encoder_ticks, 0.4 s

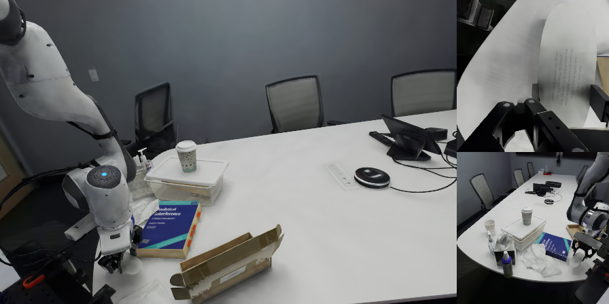R joints 16 36 -6 -145 101 164 -10, 316 29 60, -3 24 -97, 99 15 1, 56. Camera 123 -544 644, 72 52 -46, 54 -84 -11
2225,2460,1976,396,3192,3914,1933,56

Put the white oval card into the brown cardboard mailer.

2224,2452,1975,391,3194,3916,1930,17
